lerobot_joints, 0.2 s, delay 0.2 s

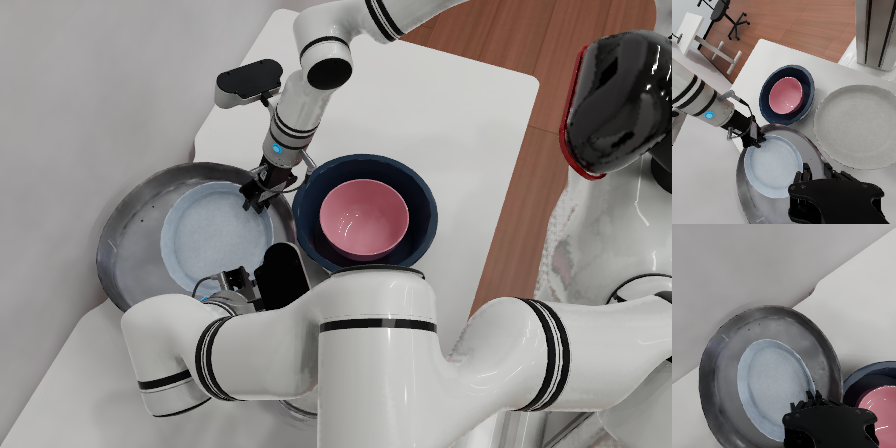R joints 116 98 -34 45 -12 39 64, 475 -3 173, 28 12 -95, -48 -84 -25, 4. L joints -91 -53 34 -71 156 53 -2, 404 172 251, 13 -54 -83, -55 65 -52, 25. Camera 183 471 1023, 17 -49 -86, -94 -34 0
{"right_j1.pos": 115.9, "right_j2.pos": 98.3, "right_j3.pos": -34.4, "right_j4.pos": 45.1, "right_j5.pos": -11.7, "right_j6.pos": 38.5, "right_j7.pos": 64.4, "right_grip.pos": 7, "left_j1.pos": -91.4, "left_j2.pos": -53.2, "left_j3.pos": 34.3, "left_j4.pos": -70.6, "left_j5.pos": 156.0, "left_j6.pos": 52.5, "left_j7.pos": -2.3, "left_grip.pos": 40}

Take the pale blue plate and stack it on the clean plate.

{"right_j1.pos": 115.0, "right_j2.pos": 79.3, "right_j3.pos": -25.3, "right_j4.pos": 67.6, "right_j5.pos": -6.6, "right_j6.pos": 31.4, "right_j7.pos": 61.8, "right_grip.pos": 0, "left_j1.pos": -91.4, "left_j2.pos": -53.2, "left_j3.pos": 34.3, "left_j4.pos": -70.6, "left_j5.pos": 156.0, "left_j6.pos": 52.5, "left_j7.pos": -2.3, "left_grip.pos": 42}
